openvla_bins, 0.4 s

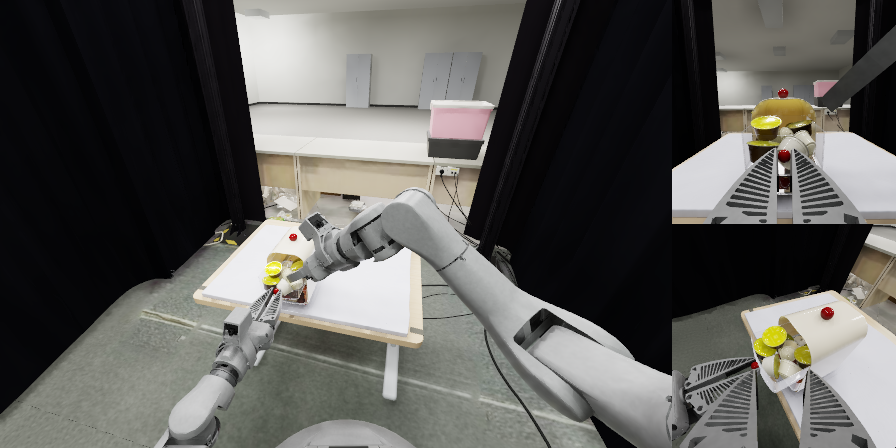R -94 124 725, -49 34 80, 67 -45 59, 64. L -171 197 762, 22 -45 86, 98 11 -19, 16. Base. Camera 684, 0 -87 -50

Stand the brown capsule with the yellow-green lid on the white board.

72 126 128 129 128 108 139 122 141 106 128 128 128 27 128 128 128
